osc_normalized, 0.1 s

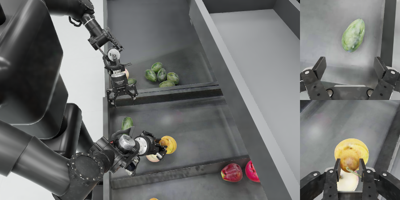R 424 -51 130, 54 38 -75, 58 -82 0, 36. L 255 175 101, 14 -50 -85, -97 -23 -2, 87. Camera 362 -463 984, 2 61 -79, 100 -3 0

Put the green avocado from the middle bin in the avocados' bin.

[0.002, -0.003, 0.021, 0.000, 0.000, 0.000, 1.00, 0.008, -0.044, -0.018, 0.008, 0.009, -0.066, -1.00]
